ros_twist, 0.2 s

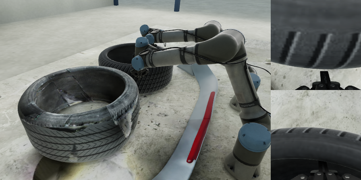R 793 -591 203, 1 -69 -72, -100 4 -5, 0. L 688 -75 164, 17 -29 -94, -87 -50 0, 0. Camera 201 1022 788, 37 -78 -51, -90 -43 0

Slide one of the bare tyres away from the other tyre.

right_twist: {linear: {x: -0.001, y: 0.002, z: 0.001}, angular: {x: 0.00, y: 0.00, z: 0.00}}
right_gripper: {position: 0.000}
left_twist: {linear: {x: 0.003, y: -0.007, z: -0.002}, angular: {x: 0.00, y: 0.00, z: 0.00}}
left_gripper: {position: 0.000}
